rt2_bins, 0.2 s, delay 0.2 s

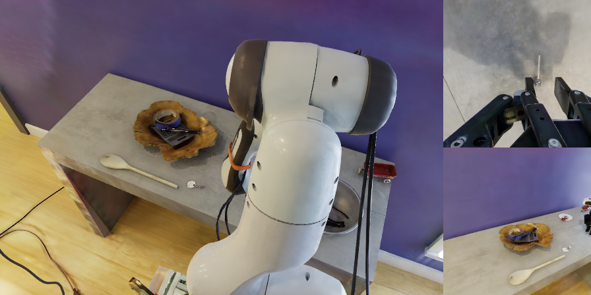R 391 93 29, 0 0 -100, -95 31 0, 30. Camera -188 -1 988, 59 22 -78, 35 -94 -1

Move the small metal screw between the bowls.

0 128 128 128 128 128 128 169
